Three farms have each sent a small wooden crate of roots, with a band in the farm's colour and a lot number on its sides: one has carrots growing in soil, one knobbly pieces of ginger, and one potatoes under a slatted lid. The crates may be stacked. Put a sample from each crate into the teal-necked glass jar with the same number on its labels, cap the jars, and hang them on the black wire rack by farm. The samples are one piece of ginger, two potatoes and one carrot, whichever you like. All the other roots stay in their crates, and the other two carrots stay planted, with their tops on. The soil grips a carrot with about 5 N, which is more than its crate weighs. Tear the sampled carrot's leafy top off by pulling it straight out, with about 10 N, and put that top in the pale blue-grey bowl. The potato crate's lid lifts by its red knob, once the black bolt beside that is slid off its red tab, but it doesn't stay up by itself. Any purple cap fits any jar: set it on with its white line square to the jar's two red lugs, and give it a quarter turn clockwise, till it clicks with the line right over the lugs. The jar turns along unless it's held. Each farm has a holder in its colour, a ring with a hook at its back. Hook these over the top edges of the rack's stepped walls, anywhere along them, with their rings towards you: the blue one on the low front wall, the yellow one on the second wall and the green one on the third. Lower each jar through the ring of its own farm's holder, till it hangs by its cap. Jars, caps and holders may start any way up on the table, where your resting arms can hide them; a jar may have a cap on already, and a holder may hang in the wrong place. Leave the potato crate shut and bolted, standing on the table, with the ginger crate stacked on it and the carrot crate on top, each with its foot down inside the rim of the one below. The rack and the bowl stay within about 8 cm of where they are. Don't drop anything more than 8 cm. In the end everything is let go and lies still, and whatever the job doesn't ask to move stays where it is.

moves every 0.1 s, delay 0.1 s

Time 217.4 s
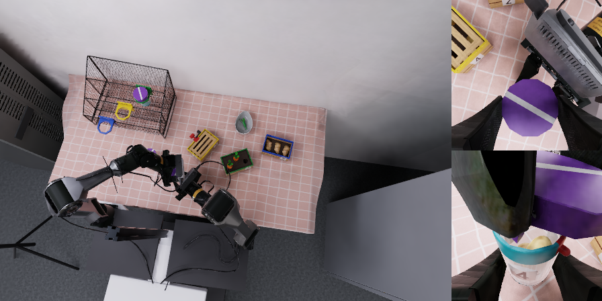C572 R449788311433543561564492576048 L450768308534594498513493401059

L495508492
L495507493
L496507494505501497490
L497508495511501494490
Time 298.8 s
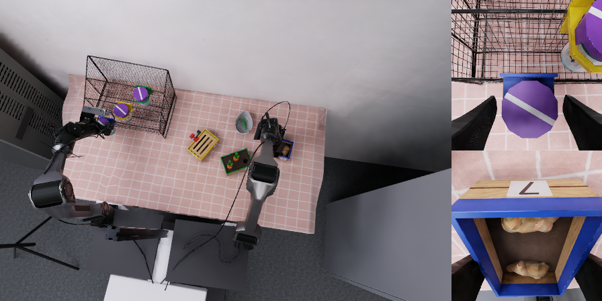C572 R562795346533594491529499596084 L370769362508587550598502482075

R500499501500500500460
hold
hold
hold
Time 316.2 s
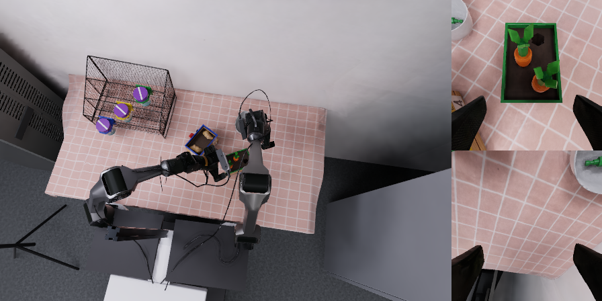C572 R547775354534594510479498598099 L497783322554582522536501407099

hold
L506507500
L511512499501501501500
L511513499
L510513499
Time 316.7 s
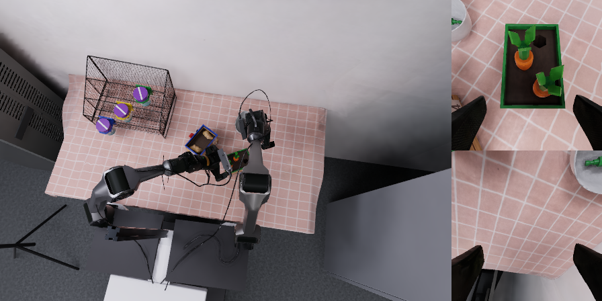C572 R547775354534594510479498598099 L500786323553582522536501407099

L509511499
L508510500
L507508499
L505506499
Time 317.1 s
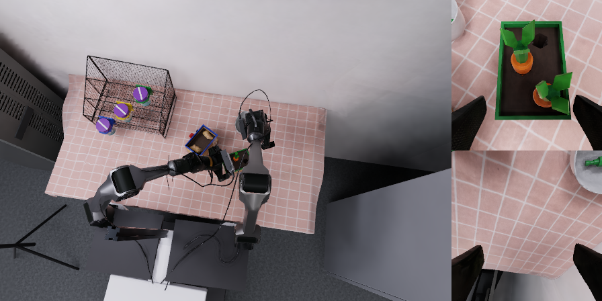C572 R547775354534594510479498598099 L502790324553582522536502407099

L505505498
L506506499
L506507499
L505505498
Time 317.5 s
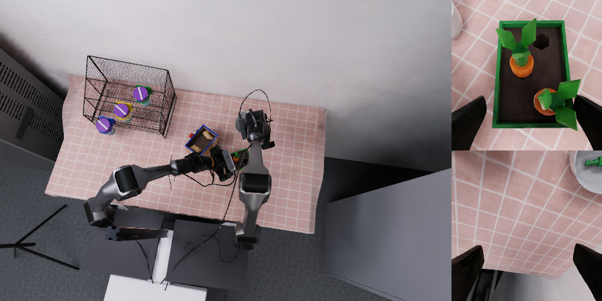C572 R547775354534594510479498598099 L504792324553582522536502407099

L503503497
L502501497
L501500497
L501499497
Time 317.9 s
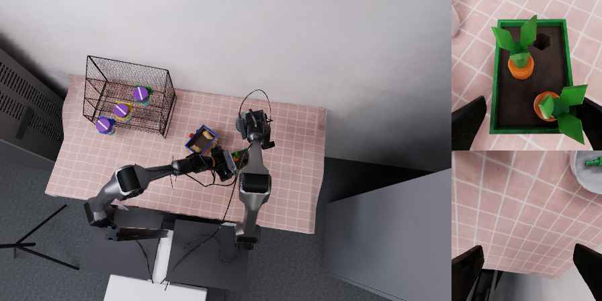C572 R547775354534594510479498598099 L504793324553582522536502407099

L501500497
L501500497
hold
hold
hold
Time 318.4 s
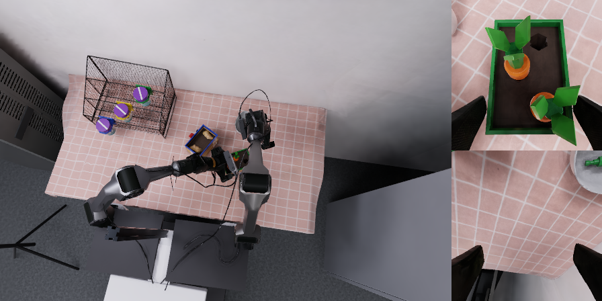C572 R547775354534594510479498598099 L504793324553582522536502407099

hold
L500500500500500500460
L500500501500500500460
L500500500500500500460
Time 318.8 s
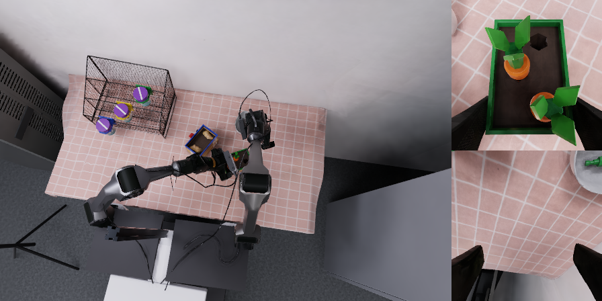C572 R547775354534594510479498598099 L504793324553582522536502407083

L500500500500500500460
L500500500500500500460
L500500500500500500460
hold
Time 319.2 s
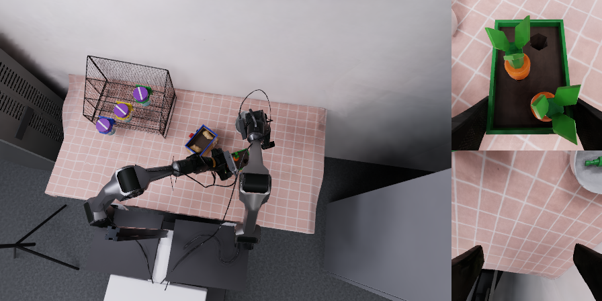C572 R547775354534594510479498598099 L504793324553582522536502407084

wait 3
R500490500502500500500 L499486500500497499490
R499479500504499500500 L498471500500494499490
R499476500504499500500 L492460497499489499490
R500477501504499501500 L489449495500486499490
R500482500503499501500 L491446495501487497490
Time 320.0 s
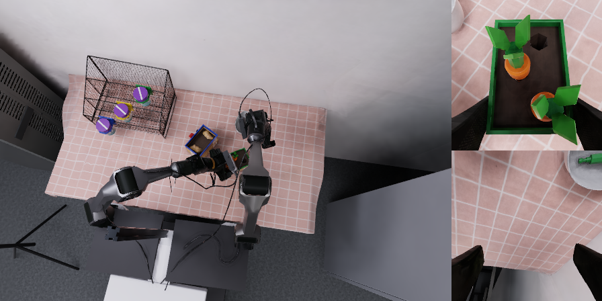C572 R547770355534593514477494597099 L502787322548584526544502410084

R499488499 L487448492501486497490
R498492498 L482451490500486497490
R498494498 L480457489500486497490
R498494498 L475461487500486498490
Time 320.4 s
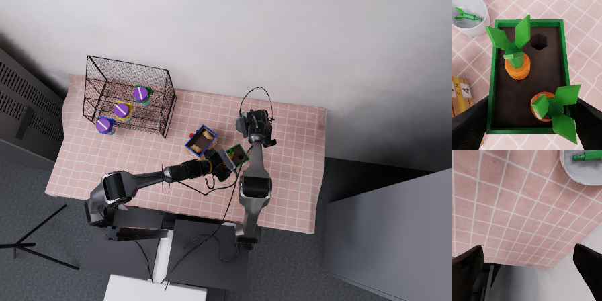C572 R547769355534593515477493597099 L498773319545583533557502418084

R498494498 L473466486501486498490
R498494498 L477473489501489498490
R498495499 L479478490501489498490
R499497499 L480482491501490498490
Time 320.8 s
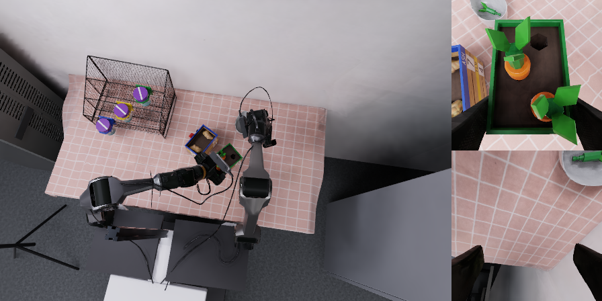C572 R547767354533593515477492597099 L491766314539583540569502428084

L480485491500490499490
L485487495501494499490
L487489496501495499490
L488490496501495499490
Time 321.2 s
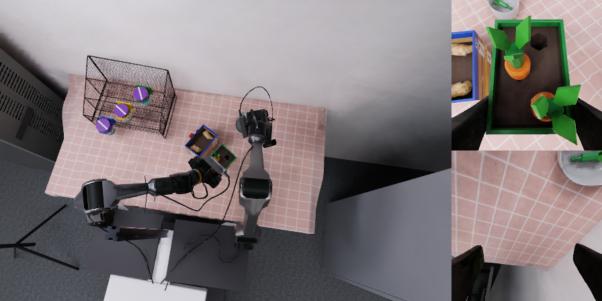C572 R547767354533593515477492597099 L487765312536583542574502433084

L488491496501495499490
L489491496501495498490
L491491498501496498490
L491492498501496499490
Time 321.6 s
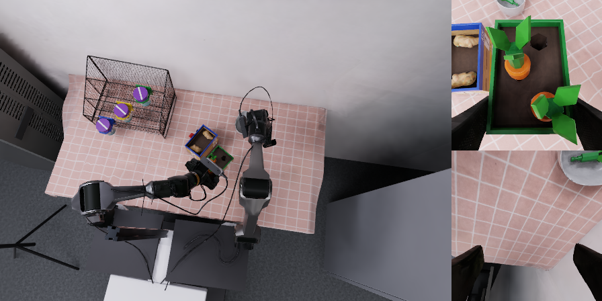C572 R547767354533593515477492597099 L485764310534583544578501437084

L490493498501496499490
L490493498502497499490
L492493499
L495492500
